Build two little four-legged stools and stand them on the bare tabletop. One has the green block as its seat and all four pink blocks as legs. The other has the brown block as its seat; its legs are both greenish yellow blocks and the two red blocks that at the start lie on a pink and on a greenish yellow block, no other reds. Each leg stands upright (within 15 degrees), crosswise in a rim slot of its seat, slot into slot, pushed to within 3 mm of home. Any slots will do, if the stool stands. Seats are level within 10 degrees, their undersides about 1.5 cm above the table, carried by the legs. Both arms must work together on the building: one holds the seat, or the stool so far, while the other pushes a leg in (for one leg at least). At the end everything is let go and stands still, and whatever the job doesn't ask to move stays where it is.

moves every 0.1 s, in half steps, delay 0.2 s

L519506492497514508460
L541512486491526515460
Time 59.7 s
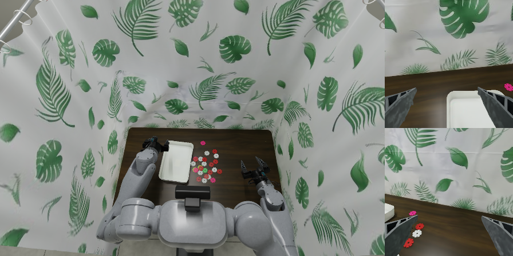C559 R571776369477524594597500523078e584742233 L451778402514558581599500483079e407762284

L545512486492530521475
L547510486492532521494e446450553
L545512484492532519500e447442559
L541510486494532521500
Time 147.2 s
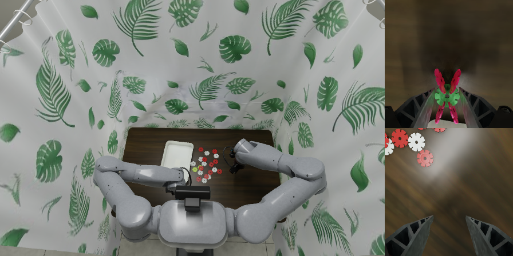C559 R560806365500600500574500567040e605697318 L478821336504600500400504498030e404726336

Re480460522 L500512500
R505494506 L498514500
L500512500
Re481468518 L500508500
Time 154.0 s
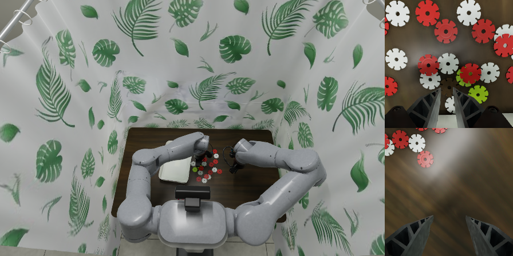C559 R560806365500600500574500567040e600689322 L505824386501600501480501402015e442735347

L500512502
L498510502
L496506504
L495504506502498502500
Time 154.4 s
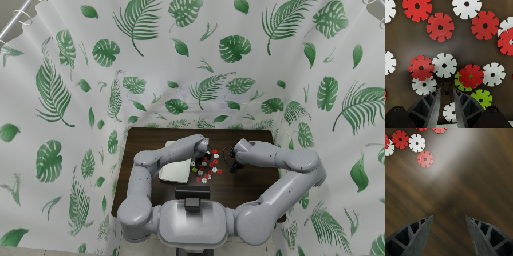C559 R560806365500600500574500567040e600689322 L504828385500600500478501402015e443737346

L491504513502494502500
L487504517502490502500
L486504519500488502500
L487504517500488500500
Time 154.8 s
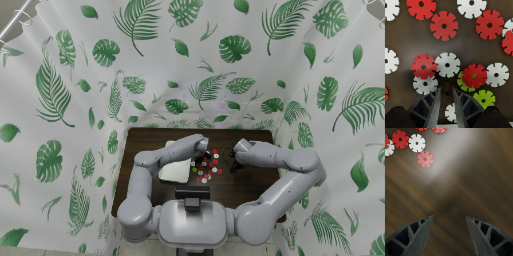C559 R560806365500600500574500567040e600689322 L504828387500600501481501402015e444737346

L489504511500492500500
L492504503
L492496501
L492490501
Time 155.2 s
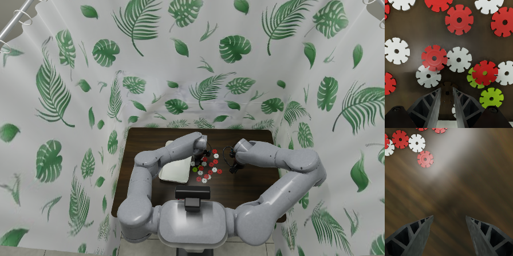C559 R560806365500600500574500567040e600689322 L503828389501600501486501401015e444737346

L496480498500500502524
L500474496500500502524
L500482500502500502513
L498494502
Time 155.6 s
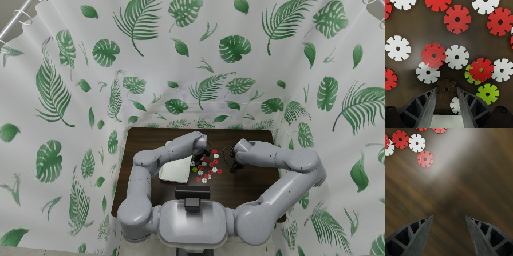C559 R560806365500600500574500567040e600689322 L503825389500600501487501401032e443736346

L496500502
L496500502
L496500502
L496500502
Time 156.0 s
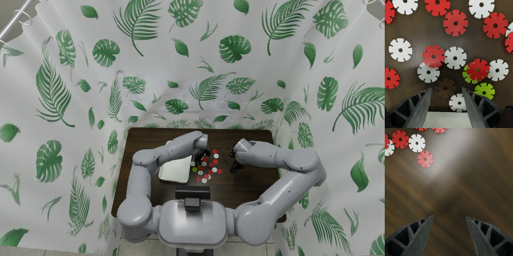C559 R560806365500600500574500567040e600689322 L503824388500600501487501401039e442735347

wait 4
L500508502
L500514504
L502518500
L504512498
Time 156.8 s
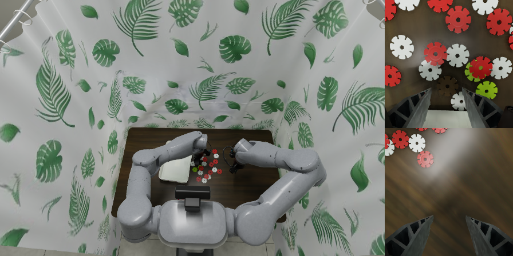C559 R560806365500600500574500567040e600689322 L502825389499600502487502401039e442736347

L504510498
L504510498
L502510498
L502508498
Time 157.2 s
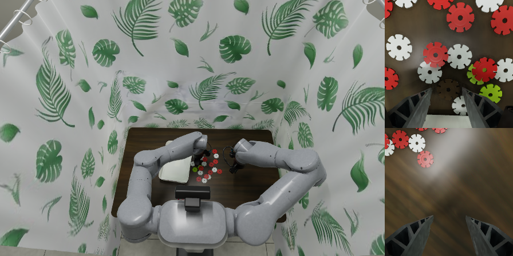C559 R560806365500600500574500567040e600689322 L502827389499600502487502401039e444737346

L502508498
L504508498
L504506498498502498485
L504504496498502498485
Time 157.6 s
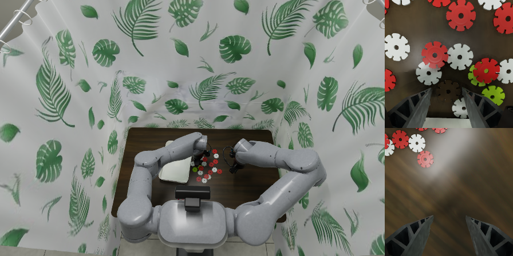C559 R560806365500600500574500567040e600689322 L502828389499600502488502401039e444737346

L500504496500500500492
L500504496500500500494
L500504496500500500494
L500504496500500500494
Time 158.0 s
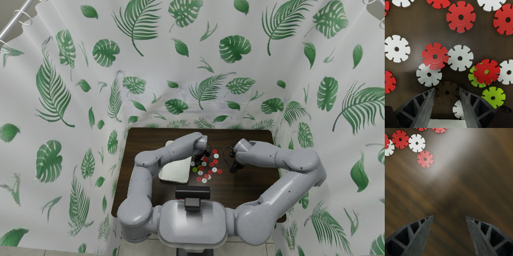C559 R560806365500600500574500567040e600689322 L502828389500600502487502401030e444737346

L500504496498500500504
L500504496
L500504496
L500504496
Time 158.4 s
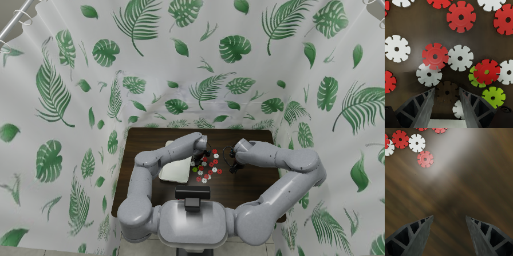C559 R560806365500600500574500567040e600689322 L502828389500600502487502401030e444737346

L500504496
L500504496
L500504496
L500504496
L500504496
L500504496
L500504496
L500504496
L500504496
L500494498
L500482500
Re485482513 L500458502498492498500
Re479476516 L500440502494486497500
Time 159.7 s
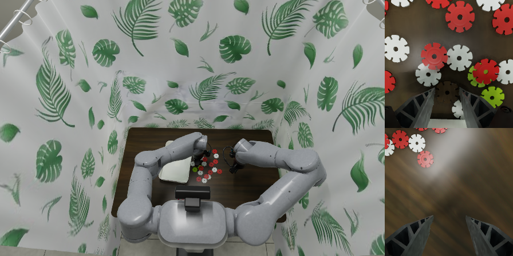C559 R560806365500600500574500567040e600689323 L502828389500600501487501401030e444737346

R504498502 L502446500489478491500
L502458498485470489500
L497466490483468489500
Re479478516 L495468490483470489500
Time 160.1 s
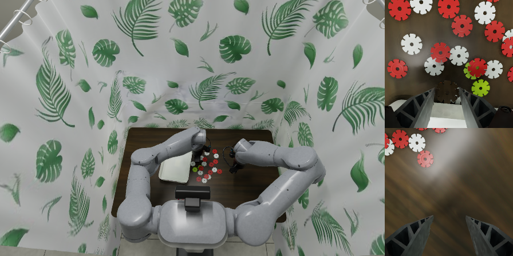C559 R560806365500600500574500567040e598686324 L502818389503600496500496400030e441734348

Re475474516 L493472485483470489500
R502498504 L490476479483468489500
L484480479485468491500e462400529
L470480477484464495500e458404522
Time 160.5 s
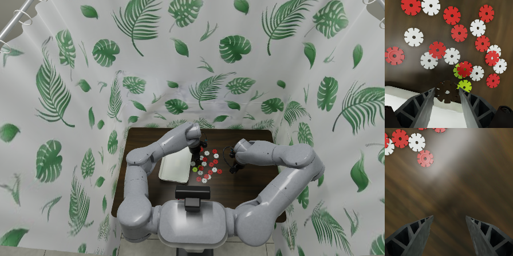C559 R560806365500600500574500567040e596684325 L502813386513598485520482404030e436731348

L460484475481458494500e451424510
Re483484510 L460486473479456494500e446446499
Re483484512 L463488471479460494500e445466491
R504498502 L470490475483468493500
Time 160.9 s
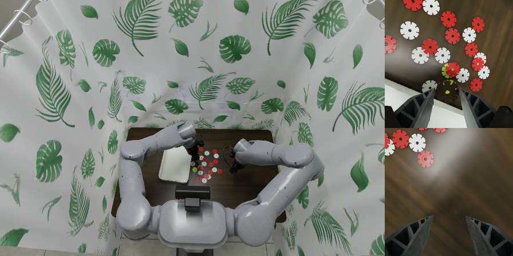C559 R560806365500600500574500567040e595684326 L500810381523595478538470412030e430720350

L480492474485470491500
L483492471483468489500
L485492469483470489500
L483490471483470489500e456490478
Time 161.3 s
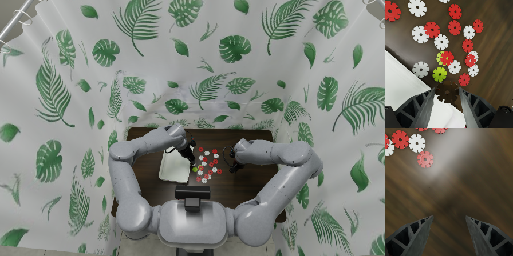C559 R560806365500600500574500567040e594682327 L494808376534590474556458429030e419717347

R475502518e476498522 L486490473485472489500e464480483
R453504538502498504500e463504535 L482494481490478495500
R448506547506496503500 L488494483490480495500
R447510543504498504500 L490492483489480493500
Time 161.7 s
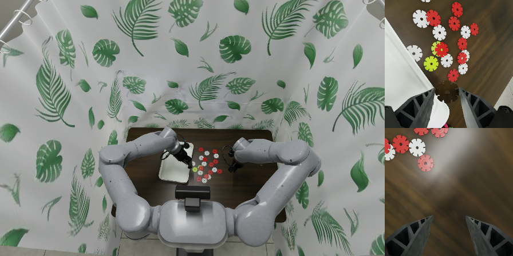C559 R557806368499600500575500566040e591682329 L491807370546585473566447447030e411715343

R445510543504496504500 L490492481487478491500e477480488
R447510541504496504500 L490492483487480493500e481476490
R445510541502498504500 L485494483490482495500
R444510545502498504500 L490492483489478493500
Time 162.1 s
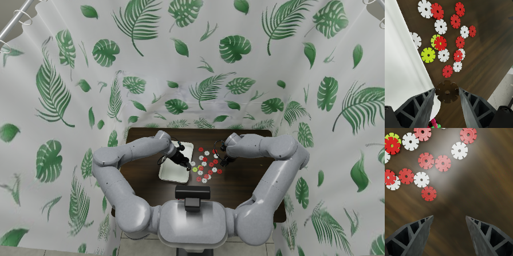C559 R547807377496600505574499568040e584684336 L489806367554580473570440462030e405714340

R445508543504498504500 L490494481489478493500
R447510541504498504500e472528523 L490494481489480493500e476488482
R445510543504496504500 L488494481487478493500e478486482
R447510541504498504500 L488492483490480495500
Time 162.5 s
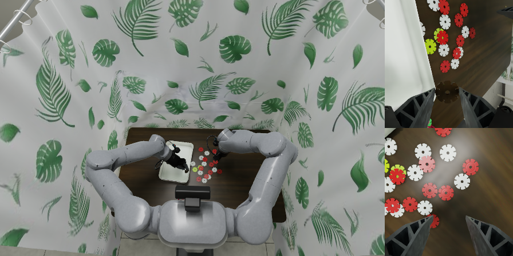C559 R536808387494600507573500568040e577688341 L487805363561576476572435477030e400712336

R445510541504498504500 L488492483489480493500
R443510541504498504500 L490492483489478491500
R445510539502498504500 L488494483487478493500
R445514539502496504500 L490494481487478493500
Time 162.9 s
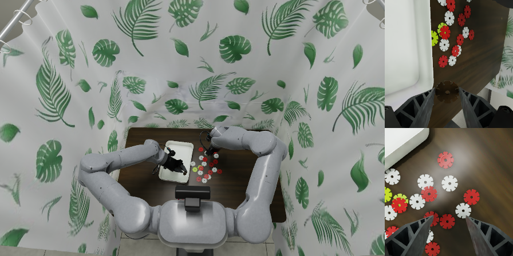C559 R526809396491599511572499569040e570693345 L485804360568571480571430493030e395711331

R443518543504496504500 L490494481489478493500
R445518539504498504500 L488494479490480495500
R462532523 L490494483490482495500
R479544510 L493494487491484493500
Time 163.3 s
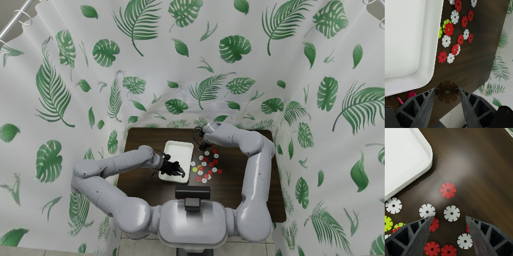C559 R515811405488598514571499570040e561699348 L482803356573567485568427509031e390711325

R488546503500498502500 L495496490492486495500
R490538503 L495496492494488497500
R494530501 L497496494496490496500
R492524501 L497496494496492496500
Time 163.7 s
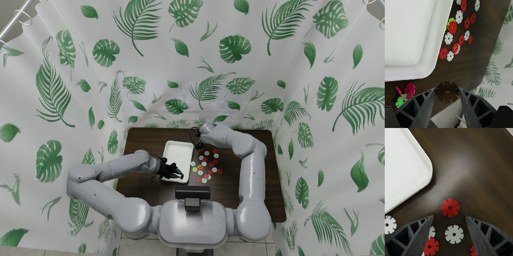C559 R511818409486598515571499571040e555706349 L480802354576564490564426520031e387711320

R496516498 L500496496
R498508498 L499496494496492496500
R500504498 L497494492494488495500
R500504498 L495494490492486495500
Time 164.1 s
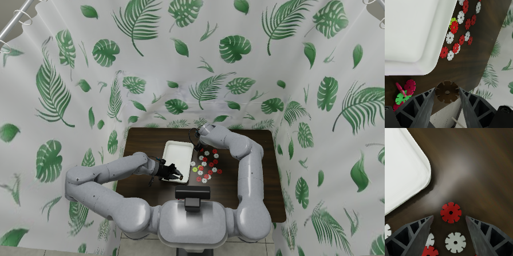C559 R510821409486598515571499571040e553709350 L480802353578562492562426525031e386711318

R500504498 L495494490492486497500
R500504498 L495496488494486497500
L497496494496492496500
hold
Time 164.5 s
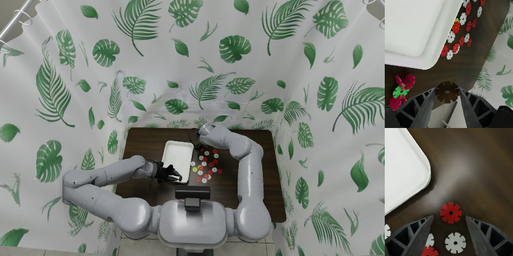C559 R510822409486598515571499571040e553709350 L479801351580560496558426534031e384711315

L502496502
L502496502
L502496502
hold
hold
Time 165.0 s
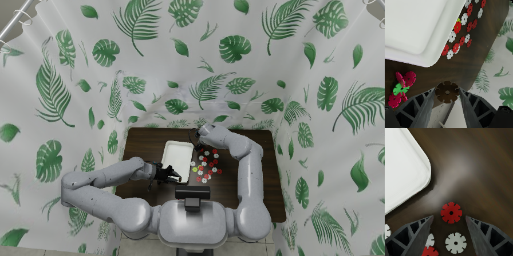C559 R510822409486598515571499571040e553709350 L478801350580559497556426536031e383711313

hold
R504512500
R506520499
R506522497
R502518498
R502514498
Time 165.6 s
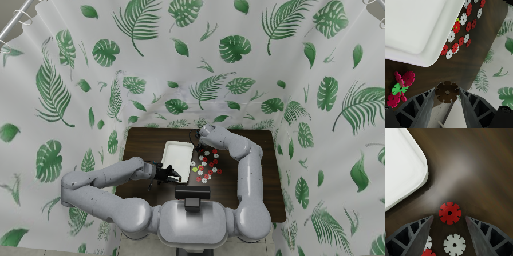C559 R510824409486598515571499571040e553711349 L478801350581559497556426536031e383711313

R502512498
R500512500
R500510500
R500508500
